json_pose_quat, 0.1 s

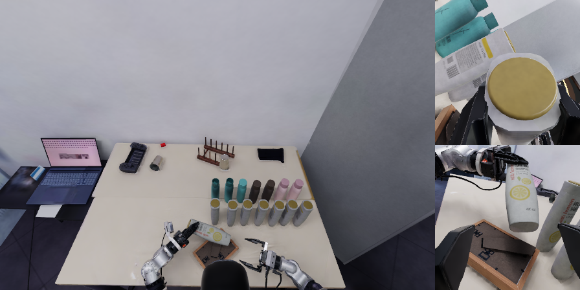R 208 -89 150, 36 93 0, 90 -35 27, 75. L 307 105 173, 69 -72 9, -38 -25 89, 36. Camera -43 44 1009, 69 -4 -72, -4 -100 2
{"right": {"position": [0.208, -0.089, 0.150], "rotation": [0.317, -0.524, -0.474, -0.633], "gripper": 0.075}, "left": {"position": [0.307, 0.105, 0.173], "rotation": [0.606, 0.666, 0.103, 0.424], "gripper": 0.036}}

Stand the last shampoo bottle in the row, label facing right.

{"right": {"position": [0.209, -0.091, 0.150], "rotation": [0.316, -0.527, -0.473, -0.632], "gripper": 0.076}, "left": {"position": [0.320, 0.113, 0.184], "rotation": [0.528, 0.708, 0.070, 0.463], "gripper": 0.015}}
